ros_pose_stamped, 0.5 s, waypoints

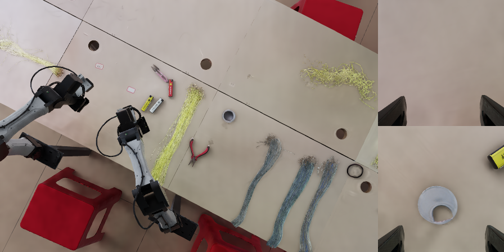R 292 2 60, 16 19 -97, 77 -64 0, 72. L 297 259 96, 22 -6 -97, -26 -97 0, 65. Camera 290 -242 1523, 8 2 -100, 46 -89 2
right_pose: {position: {x: 0.2921, y: 0.0020, z: 0.0598}, orientation: {x: -0.899, y: -0.421, z: -0.113, w: 0.052}}
right_gripper: {position: 0.0715}
left_pose: {position: {x: 0.2975, y: 0.2587, z: 0.0956}, orientation: {x: 0.985, y: -0.132, z: 0.114, w: 0.014}}
left_gripper: {position: 0.0654}

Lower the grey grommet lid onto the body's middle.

right_pose: {position: {x: 0.2920, y: 0.0093, z: 0.0376}, orientation: {x: -0.900, y: -0.422, z: -0.096, w: 0.047}}
right_gripper: {position: 0.0717}
left_gripper: {position: 0.0661}
